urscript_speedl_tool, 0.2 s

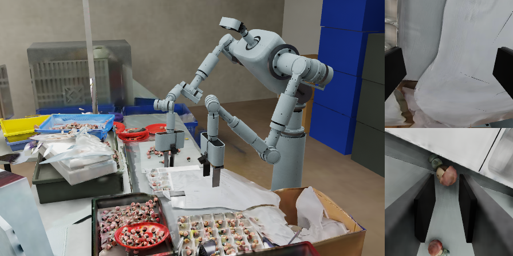R -118 833 1729, -5 99 -11, -82 -11 -56, 23. L 76 723 1381, -1 100 1, -35 -1 94, 88. Camera 857, 0 34 94, 100 0 0

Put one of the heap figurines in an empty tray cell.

speedl(in_tool([-0.002, 0.000, 0.010, 0.00, 0.00, 0.00]), a=5) # right
rq_move(189) # right
speedl(in_tool([0.000, 0.000, 0.000, 0.00, 0.00, 0.00]), a=5) # left
rq_move(1) # left
